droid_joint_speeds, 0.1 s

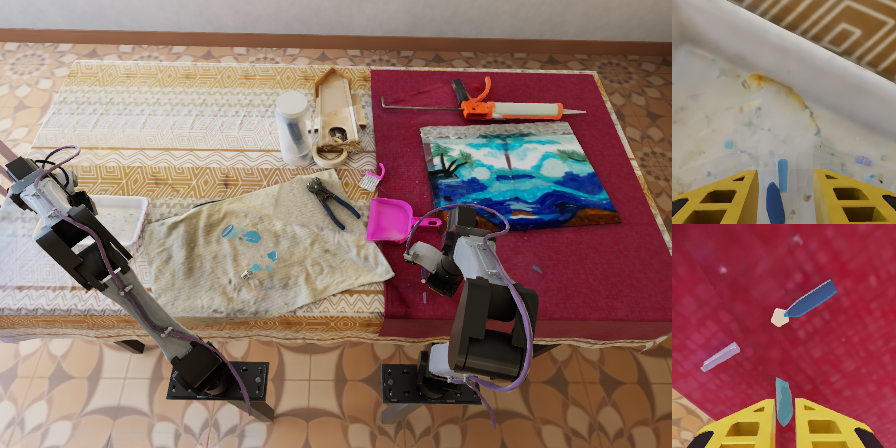R joints -10 81 42 -47 0 -67, 222 -270 43, 7 -1 -100, 83 -55 6, 6. L joints 48 144 126 -51 8 21, 398 638 39, 34 17 -93, 43 -90 0, 24. Camera -148 -16 955, 50 0 -87, 1 -100 1

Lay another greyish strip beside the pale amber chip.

[0.07, 0.18, 0.01, 0.08, 0.02, 0.10, 1.00, 0.01, 0.08, 0.02, 0.04, 0.00, 0.01, 0.81]
